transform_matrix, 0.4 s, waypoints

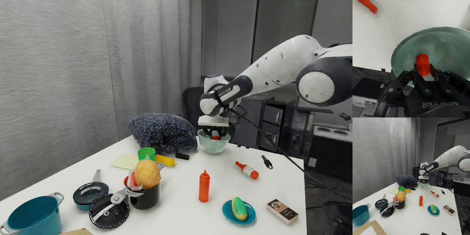R 687 -428 54, 0 -23 -97, 98 21 -5, 40. Camera 368 447 487, 51 -80 -32, -84 -54 -1
matrix: -0.216 0.976 0.000 0.687 0.950 0.211 -0.230 -0.428 -0.224 -0.050 -0.973 0.054; gripper: 0.040

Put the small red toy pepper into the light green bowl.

matrix: -0.189 0.981 0.039 0.700 0.960 0.193 -0.203 -0.422 -0.207 -0.001 -0.978 0.046; gripper: 0.054
